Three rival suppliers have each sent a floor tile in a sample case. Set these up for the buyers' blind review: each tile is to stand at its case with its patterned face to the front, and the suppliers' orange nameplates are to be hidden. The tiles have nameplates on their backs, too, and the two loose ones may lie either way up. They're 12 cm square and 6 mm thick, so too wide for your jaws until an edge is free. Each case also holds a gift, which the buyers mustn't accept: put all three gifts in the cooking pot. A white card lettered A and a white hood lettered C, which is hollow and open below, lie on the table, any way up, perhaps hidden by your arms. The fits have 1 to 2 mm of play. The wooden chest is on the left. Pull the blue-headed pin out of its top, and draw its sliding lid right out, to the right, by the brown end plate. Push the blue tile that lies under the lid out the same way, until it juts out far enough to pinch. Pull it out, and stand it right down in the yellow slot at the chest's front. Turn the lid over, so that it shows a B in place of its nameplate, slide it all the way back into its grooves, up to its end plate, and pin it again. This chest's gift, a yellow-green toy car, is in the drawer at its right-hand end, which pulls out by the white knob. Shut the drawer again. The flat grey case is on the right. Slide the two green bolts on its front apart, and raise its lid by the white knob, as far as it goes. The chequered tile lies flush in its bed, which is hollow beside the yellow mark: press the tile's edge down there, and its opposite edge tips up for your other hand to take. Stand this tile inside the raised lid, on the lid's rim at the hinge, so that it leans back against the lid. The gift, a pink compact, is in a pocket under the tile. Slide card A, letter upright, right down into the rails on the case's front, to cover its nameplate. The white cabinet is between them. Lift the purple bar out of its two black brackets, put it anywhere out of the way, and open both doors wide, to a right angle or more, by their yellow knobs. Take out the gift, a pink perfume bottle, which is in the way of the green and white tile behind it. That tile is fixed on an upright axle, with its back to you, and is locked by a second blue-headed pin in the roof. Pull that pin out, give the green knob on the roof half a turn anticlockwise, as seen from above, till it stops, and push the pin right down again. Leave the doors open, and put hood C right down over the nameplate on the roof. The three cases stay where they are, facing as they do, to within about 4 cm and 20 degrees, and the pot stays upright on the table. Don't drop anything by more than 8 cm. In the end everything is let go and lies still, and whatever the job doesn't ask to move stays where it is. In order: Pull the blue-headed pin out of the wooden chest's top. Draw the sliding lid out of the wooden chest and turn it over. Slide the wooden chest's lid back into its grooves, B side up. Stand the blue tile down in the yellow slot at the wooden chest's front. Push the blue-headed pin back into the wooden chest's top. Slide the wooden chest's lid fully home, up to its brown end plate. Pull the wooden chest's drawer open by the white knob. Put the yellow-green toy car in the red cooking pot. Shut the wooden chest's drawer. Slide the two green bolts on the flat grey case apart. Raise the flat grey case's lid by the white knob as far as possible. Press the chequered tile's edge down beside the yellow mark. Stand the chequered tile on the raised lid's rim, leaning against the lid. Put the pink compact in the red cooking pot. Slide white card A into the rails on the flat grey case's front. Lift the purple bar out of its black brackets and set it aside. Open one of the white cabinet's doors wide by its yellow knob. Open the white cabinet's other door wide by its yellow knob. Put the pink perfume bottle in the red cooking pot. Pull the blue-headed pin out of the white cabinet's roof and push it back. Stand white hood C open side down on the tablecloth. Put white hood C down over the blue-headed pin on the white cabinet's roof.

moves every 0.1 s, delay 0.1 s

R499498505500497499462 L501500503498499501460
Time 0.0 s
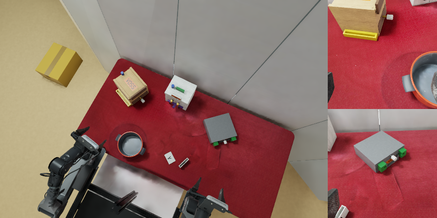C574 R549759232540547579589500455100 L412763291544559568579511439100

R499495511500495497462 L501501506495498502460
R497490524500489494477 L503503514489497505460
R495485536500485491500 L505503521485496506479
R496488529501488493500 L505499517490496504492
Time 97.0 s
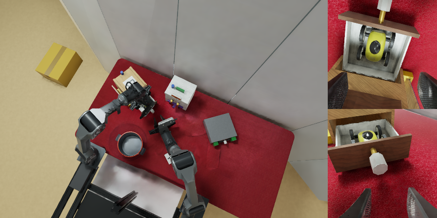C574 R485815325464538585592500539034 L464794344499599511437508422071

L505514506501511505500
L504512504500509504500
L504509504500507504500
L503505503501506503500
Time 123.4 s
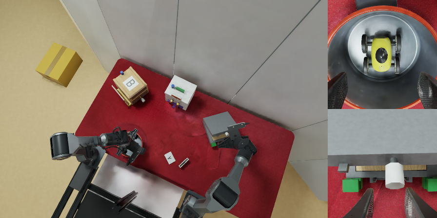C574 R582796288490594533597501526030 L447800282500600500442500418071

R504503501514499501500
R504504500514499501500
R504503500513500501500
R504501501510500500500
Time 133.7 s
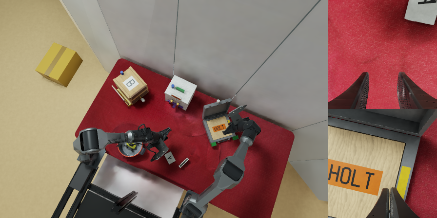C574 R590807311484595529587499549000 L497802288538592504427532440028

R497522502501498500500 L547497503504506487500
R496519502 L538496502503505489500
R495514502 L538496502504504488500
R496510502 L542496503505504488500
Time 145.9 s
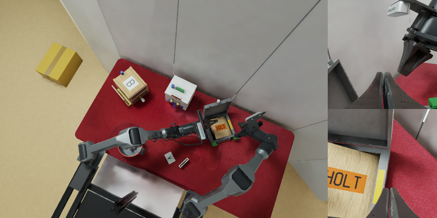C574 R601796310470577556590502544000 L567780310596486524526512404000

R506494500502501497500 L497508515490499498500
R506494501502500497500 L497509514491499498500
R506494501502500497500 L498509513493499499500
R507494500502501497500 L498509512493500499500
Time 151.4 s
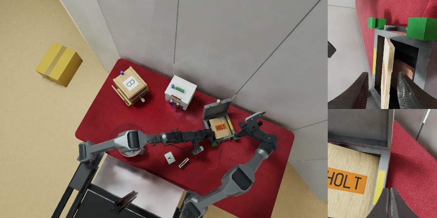C574 R600795310470577556590502544000 L565805295591539512463591483029

R507495500501501497500 L499501493506501504500
R507494500502501497500 L499500494504501503500
R507494500502501497500 L500499494
R507495500501501497500 L500498495
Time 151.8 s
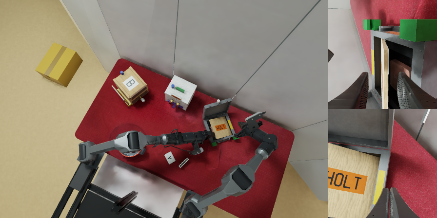C574 R600795310470577556590502544000 L565806294590541514460591489029

R507494500501501497500 L500498496
R507494500502501497500 L500498496
R508495500502501497500 L500498496
R508495500502501497500 L500498496
R507494500502501497500 L500498496
R507494500501501497500 L499499496
R507495500501501497500 L499499496
R507495500502501497500 L499499496
R507494500502501497500 L499499496
R507495500501501497500 L499499496
R507495500502501497500 L503501496500501499500
R507494500502501497500 L507504495500501496500
R508494500501501497500 L512507496500500495500
R507494500502501497500 L513510496501500495500
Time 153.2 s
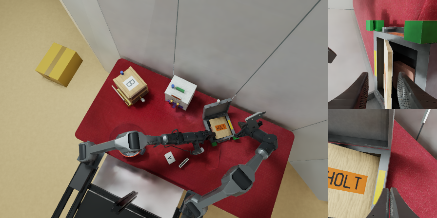C574 R600796310470577556590502544000 L567806294591539514462592489029

R507494500502501497500 L512510495501500497500
R508494500502501497500 L510507496
R507494500502501497500 L509504497
R507494500502501497500 L508504498
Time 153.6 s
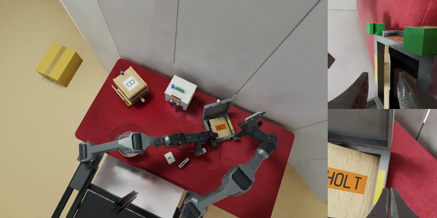C574 R600796310470577556590502544000 L571808294593534514467594491029

R507494500502501497500 L507507497
R507494500502501497500 L506509497
R507494500502501497500 L505510497
R506495500 L503508497
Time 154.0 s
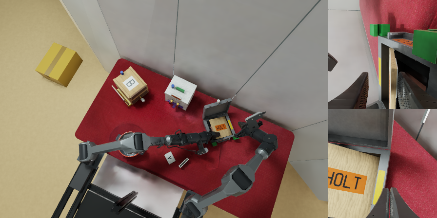C574 R601795310471577557590502544000 L574808294593533515468594491029

R505496500 L501507497
R503498500 L500506496499501502471
R502499500 L499506497499501502471
R502498500 L499506497499501502486
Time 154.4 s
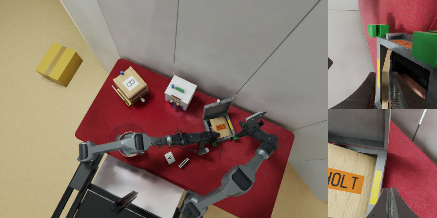C574 R601795310472577558590500544000 L574810294593535514467594490010

R502498499 L500500497500501500495
R502499500 L500498498500500500495
R502499500 L500498498500500500495
R502498500 L500498498
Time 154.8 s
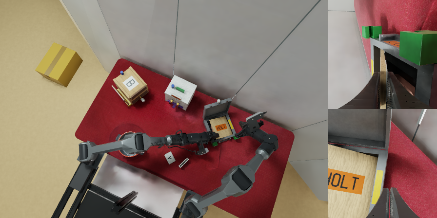C574 R601795310472577558590500544000 L574811294592536514466593490006

R502498500 L501498498
R502498500 L501498498
R502499500 L501498498
R502499500 L500498498
R502499500 L500498498
R501499500 L500498498
R502498499 L501498498
R501499500 L501498498
L500498498
L500498498
L501498498
L500498498
L499497497
L497496497
L494491496
L493485496
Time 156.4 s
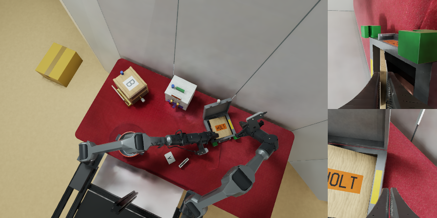C574 R602794310473577558590499543000 L573811294592536514465593490006

L493478496499501497495
L494472497498500495495
L496469499494500492495
L498468501491499490495
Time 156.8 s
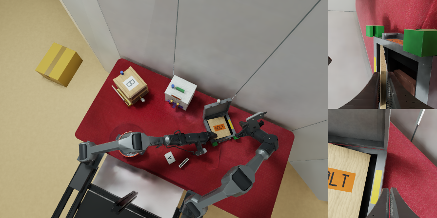C574 R602794310473577558590499543000 L570807293592536513466593488006

L499470503486499488495
L499473505483499486495
L499474508480498485495
L498474508479498485495
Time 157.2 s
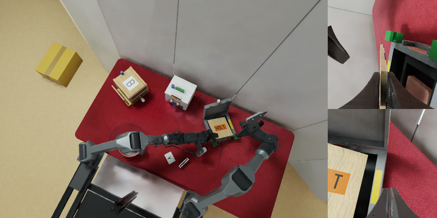C574 R602794310473577558590499543000 L570800293596526510477593473006

L498473508479498485495
L498473507480499485495
L498473507480499485495
L498473508480498485495
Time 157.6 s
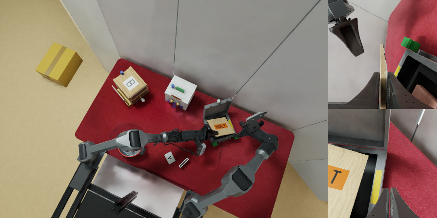C574 R602794310473577558590499543000 L570795295599514508491587451006

L497475509479498486495
L497478511479497486495
L496482514477496488495
L496484517477496489495
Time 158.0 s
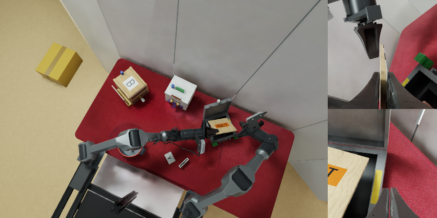C574 R602794310472577558590499543000 L569789297600502509504574433006

L496489518476496490495
L496490518477496490495
L496492518476496490495
L495492518476496490495
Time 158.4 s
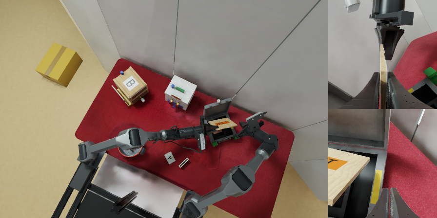C574 R602794310472577558590499543000 L569785301599494514515553417006

L496491518476495490495
L496490519477495490495
L495492520477496490495
L495493521478497490495
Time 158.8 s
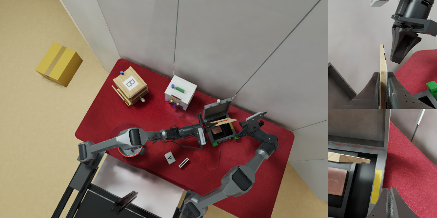C574 R602794310472577558590499543000 L568783306597490521523529407006

L496494517484497492495
L497495516487498494495
L497496514490499495495
L497497513490499495495
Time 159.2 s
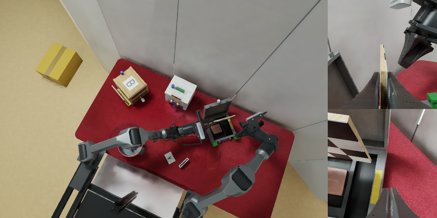C574 R602794310472577558590499543000 L567782310596488525527509404006

L497497514491499496495
L498497511493499496495
L498497511493499496495
L498497511493499496495
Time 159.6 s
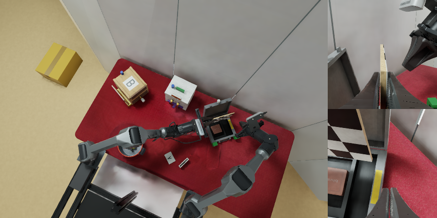C574 R602794310472577558590499543000 L566782313595487527527500404006

L498497510495499497495
L498497508497499498495
L498497506
L499497504
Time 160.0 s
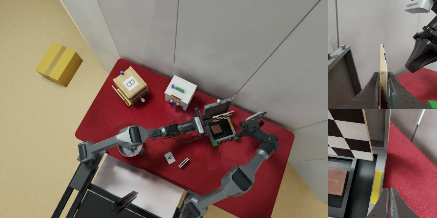C574 R602794310472577558590499543000 L566783315595487528528494404006

L499497503
L499497503
L499497503
L499497503
L499497503
L499497503
L499497503
L500497502
L500498501
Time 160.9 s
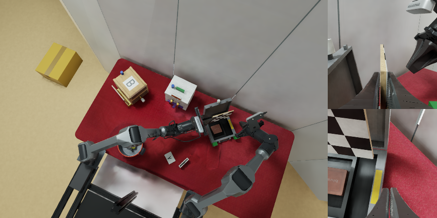C574 R602794310473577558590499543000 L565783316595487529528494404006

L500497500
L500498501
L500498500
L500497500
L500498500
L500498500
L500497500
L500497500
R495499502501500501500 L500499501504500500495
R489499505503500501500 L500502502507499501495
R477499511506500503500 L500506504514498503495
R469500515508500503500 L500511505520497505495
R463500519509500504500 L500512505519497504495
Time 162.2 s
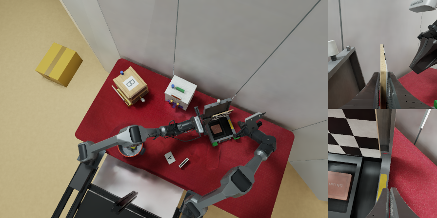C574 R598794311471574561591500542000 L565784317595486529530501404006

R461499520510500504500 L500512506516498504495
R467498519508500503500 L500511504510499502495
R473498519507500502500 L500509503506500501495
R483498518504500501500 L500507500504500500495
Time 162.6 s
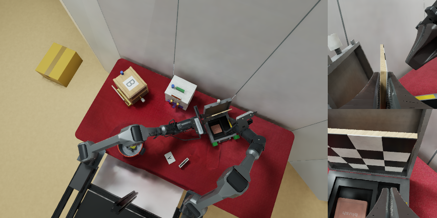C574 R587794316469567568591500542000 L565788320595486530532516406006

R489498517 L501506499
R493499514 L501503498
R495500513 L501502498
R496502509 L501502498
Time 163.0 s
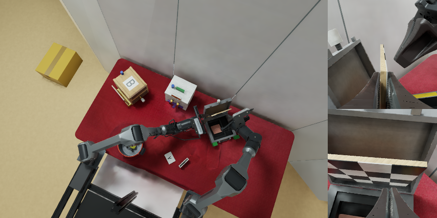C574 R583793321469564570591498542000 L565789320594485530532517407006

R497504506 L501502498
R498506504 L501502498502501501514
R498506503 L501502498502501501509
R498506503 L501502498
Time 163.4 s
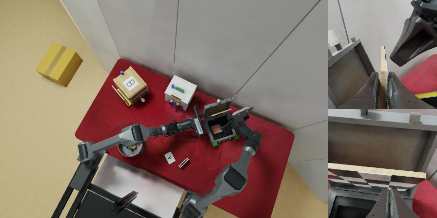C574 R583792322470564570591497542000 L565789320594485529532517407012

R498506503 L500502498
R498505503 L500503499
R498505503 L500503499
R498505503 L500503499
R498505503 L500499498
R498505503 L501495497
R498505503 L501487495
R497506502 L501480494
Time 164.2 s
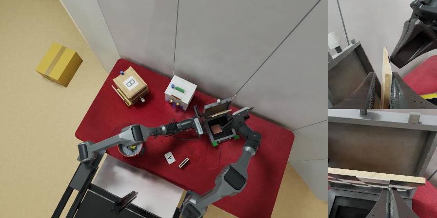C574 R583792322470564571591497541000 L565788320594484529532518407014

R497506502 L501481494
R498505502 L501486495
R498504502 L498495491
R498504502 L494501486500500503500
